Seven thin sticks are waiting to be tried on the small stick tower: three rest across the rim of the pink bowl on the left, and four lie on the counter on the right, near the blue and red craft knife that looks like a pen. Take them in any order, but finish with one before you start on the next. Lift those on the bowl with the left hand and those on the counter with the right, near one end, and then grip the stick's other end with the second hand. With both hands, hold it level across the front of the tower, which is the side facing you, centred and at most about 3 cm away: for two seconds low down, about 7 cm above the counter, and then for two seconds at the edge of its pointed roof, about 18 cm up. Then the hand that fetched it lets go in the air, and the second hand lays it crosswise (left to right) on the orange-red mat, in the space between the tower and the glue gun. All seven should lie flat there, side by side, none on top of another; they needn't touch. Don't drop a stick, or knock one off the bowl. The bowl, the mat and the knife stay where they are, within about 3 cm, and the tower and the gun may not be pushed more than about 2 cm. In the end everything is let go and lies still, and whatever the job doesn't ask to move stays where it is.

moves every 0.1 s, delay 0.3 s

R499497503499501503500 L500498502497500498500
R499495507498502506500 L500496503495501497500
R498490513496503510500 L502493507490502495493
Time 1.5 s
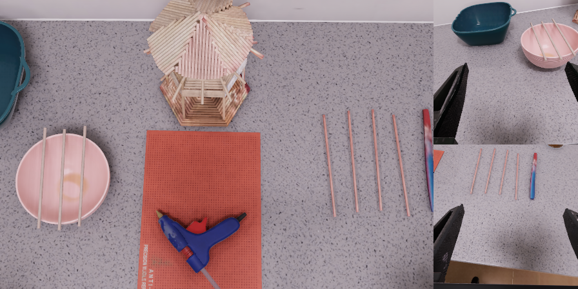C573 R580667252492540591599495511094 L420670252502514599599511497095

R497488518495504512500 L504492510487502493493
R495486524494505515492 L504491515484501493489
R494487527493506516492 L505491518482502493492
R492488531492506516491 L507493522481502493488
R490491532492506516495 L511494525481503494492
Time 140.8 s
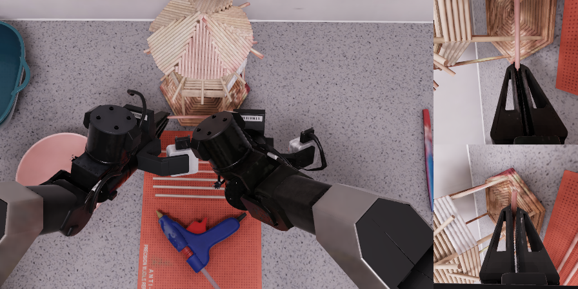C573 R518698326508565576500576435003 L483699327541559570500577436003

hold
hold
hold
hold
hold
hold
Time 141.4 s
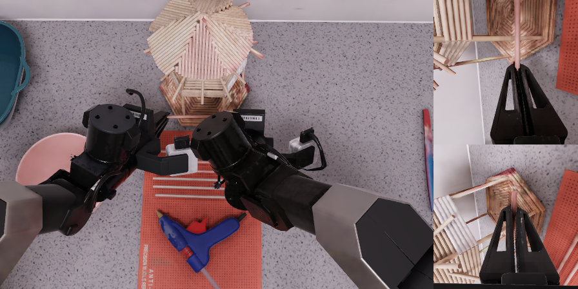C573 R518698326508565576500576435003 L483699327542558570500577436003

hold
hold
hold
hold
hold
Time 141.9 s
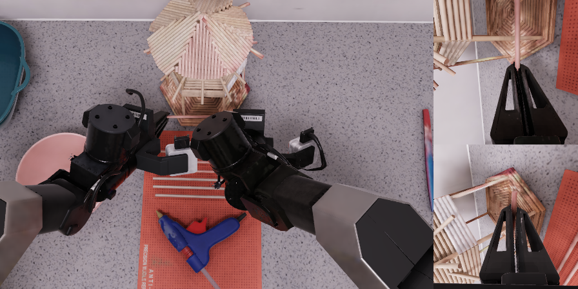C573 R518698326508565576500576435003 L483699327542559570500577436003

hold
hold
hold
hold
hold
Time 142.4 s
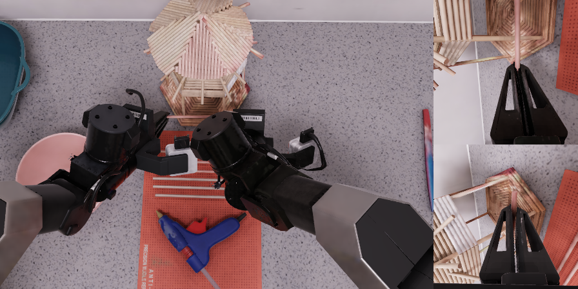C573 R518698326508565576500576435003 L483699327542559570500577436003

hold
hold
hold
hold
R500496494 L501496494
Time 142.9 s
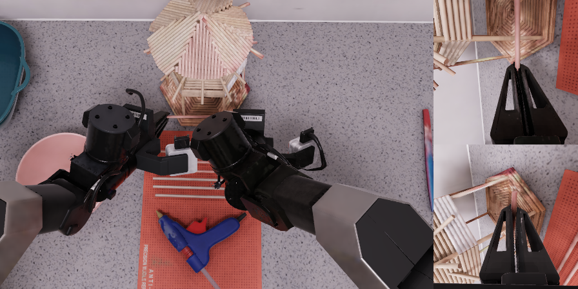C573 R518698326508565576500576435003 L483699327542559570500577436003

R501491487 L501491487
R501479481 L500479481
R502467479 L501468479
R501455486 L501456486
R501448493 L501450493
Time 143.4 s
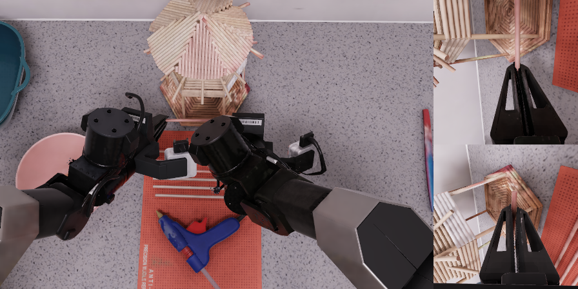C573 R517697324507565576499576435003 L483698324541559569499576435003

R500449505 L501450505
R500454512 L500454512
R500467514 L501467515
R500478514 L500477514
R499490508 L500490509
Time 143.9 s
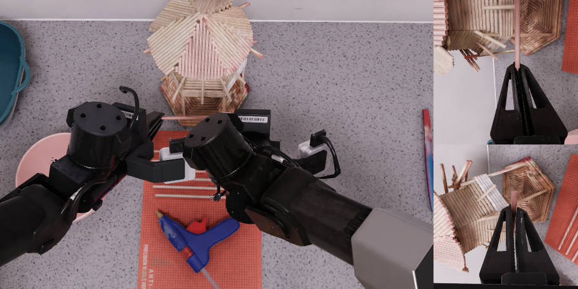C573 R517677319508565575500576435003 L483678320541560569499576435003

R500497504 L500498505
L500502502
L500502501
L500502501
hold
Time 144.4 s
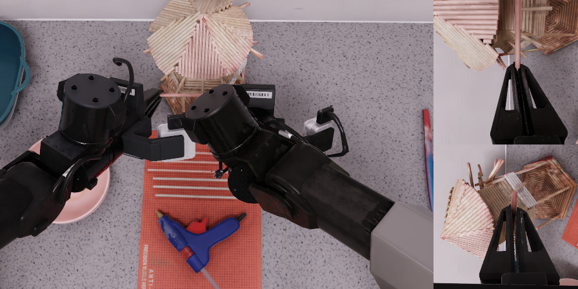C573 R517669323507564576499577436003 L483670324541558570500577436003

hold
hold
hold
hold
hold
hold
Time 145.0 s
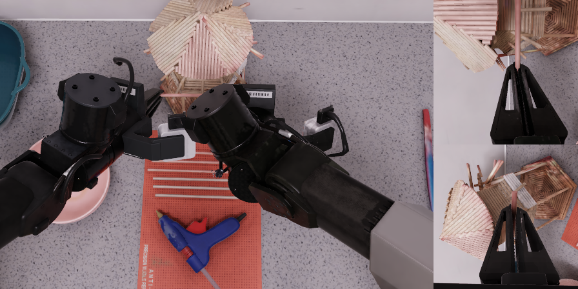C573 R518669324508564576499576436003 L483670324542559570500577436003

hold
hold
hold
hold
hold
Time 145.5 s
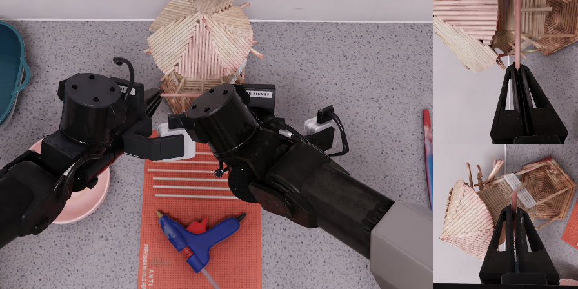C573 R518669324508564576499576436003 L483670324542558570500577436003

hold
hold
hold
hold
hold
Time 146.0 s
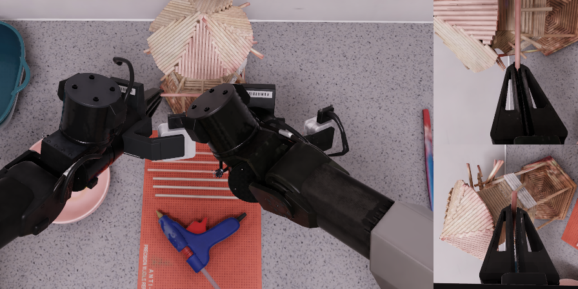C573 R518669324507564576499576436003 L483670324542558570500577436003

hold
hold
hold
hold
R500500498501500500518 L500500497
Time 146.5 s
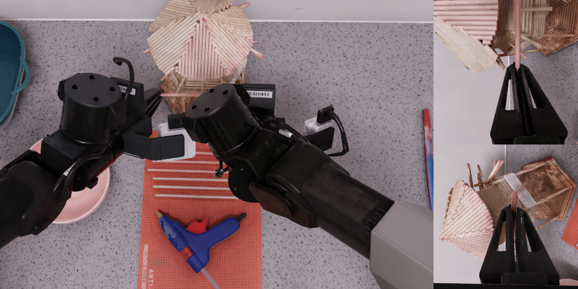C573 R518669324507564576499576436003 L483670324541558570500577436003

R500500495501500500518 L500500495
R501502490500500500514 L501500490
R500501486 L501498487
R504497483 L502496489
R507493482 L503497494500500498498
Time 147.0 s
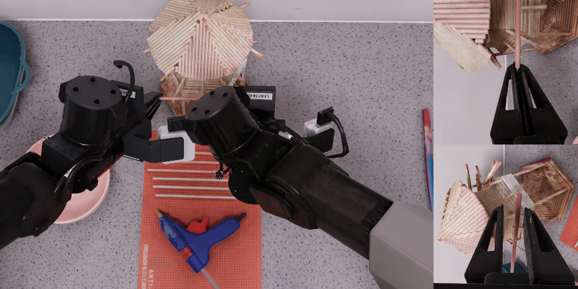C573 R518670323508564576500576435019 L482672323541560569499576435003

R515491483 L502505496497499499498
R521491483 L502512494495500499498
R524494486 L503522491491500500498
R522495490 L502531490488500501498
R519498493 L502534492487500501498
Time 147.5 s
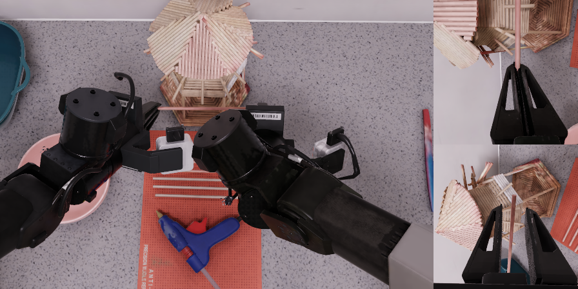C573 R521669315507565576501576435020 L482674320540561568500575433003

R517499495 L501533495486499501498
R514500496 L500532501486499501498
R513500497 L500531507487499501498
R511500497 L499532510488499501498
R511500497 L500532510488499501498
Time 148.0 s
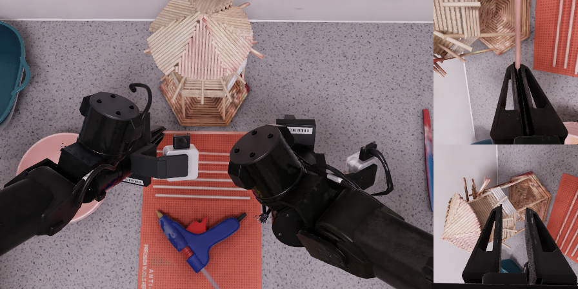C573 R529667311507564576500577436020 L483689316539575554498559419003

R509500498 L499532508490499501498
R509501498 L500532506492499500498
R509501498 L500527503494500500498
R509501498 L500522502496500500498
R506500499 L500514502
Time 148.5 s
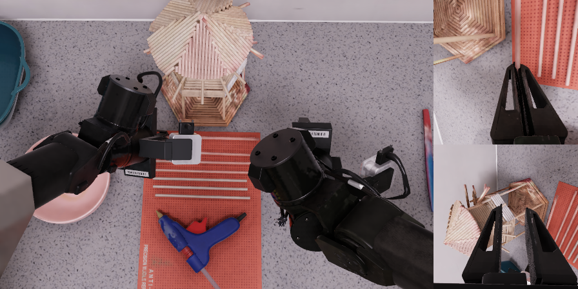C573 R534667310507564576500577436020 L483705319536585538497542409003

R503500499 L500509502
R501501499 L501503502501499500514
R501501499 L501500501501499500507
R501501499 L502496501
L502494501
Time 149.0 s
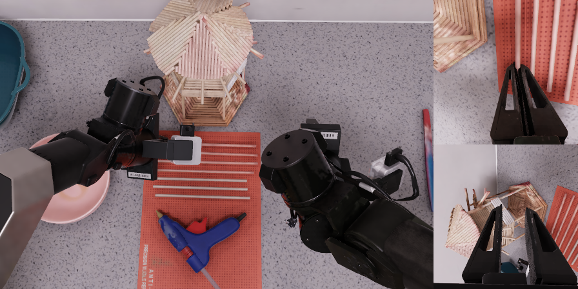C573 R536667310507564576500577436020 L482714319535587533497537407005

L501488500
L501482500
L500474499
L500469498
L500471496501500499507
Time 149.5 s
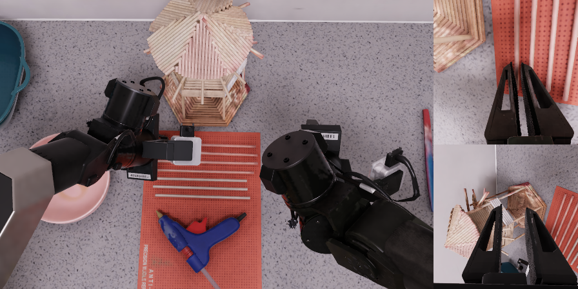C573 R536667310508564576500577436020 L482714319535588533497536407009

L500474495501500499507
L501479494501500499505
L501481495
L501484495
L501485496
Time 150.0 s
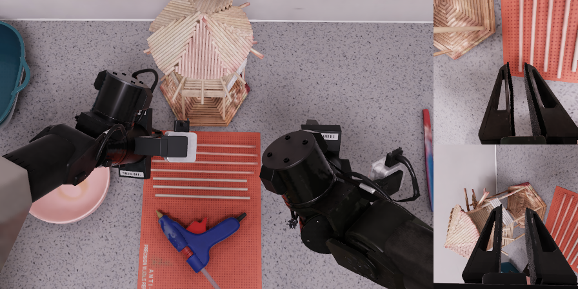C573 R536667310508564576500577436020 L480704317535588533497536407015

L501486496
L501487497
L501490498
L501491498
L501490497
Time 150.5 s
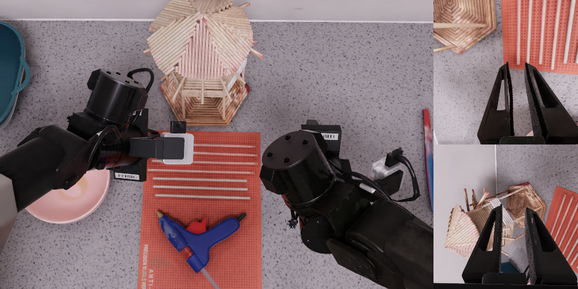C573 R536667310508564576500577436020 L480699315535588533497536407016

L501489497
L501488497
L502491498
L502493499
L503495500
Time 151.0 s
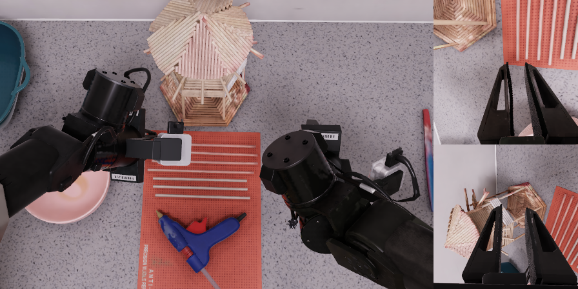C573 R536667310508564576500577436020 L479696314535588533497536407016

L502495500
L502495500
L502495500
L502496500
L501497500
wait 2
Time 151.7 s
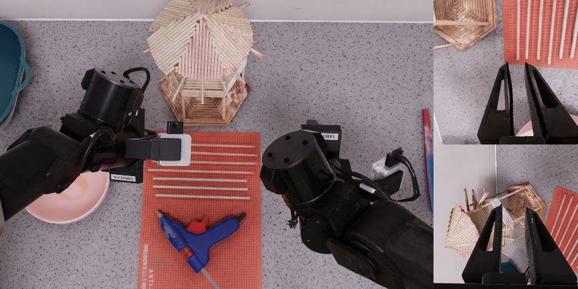C573 R536667310508564576500577436020 L479695314536587533497537407016

hold
hold
hold
hold
hold
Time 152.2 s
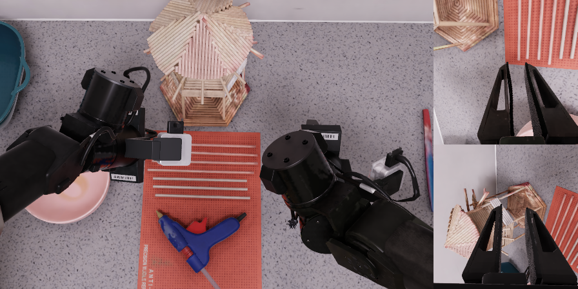C573 R536667310508564576500577436020 L479694314536587534497537407016

hold
hold
hold
hold
hold
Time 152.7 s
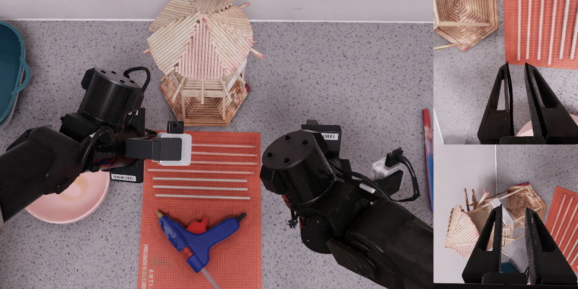C573 R536667310508564576500577436020 L479694314536587534497537407016

hold
hold
hold
hold
hold
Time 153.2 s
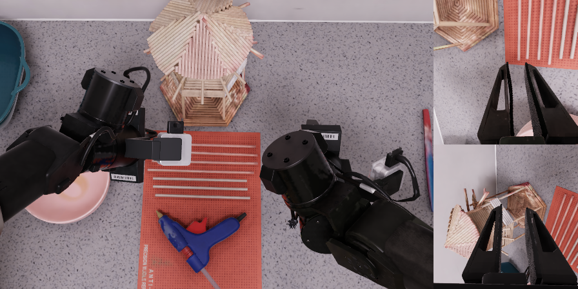C573 R536667310508564576500577436020 L479694314536587534497537407016

done
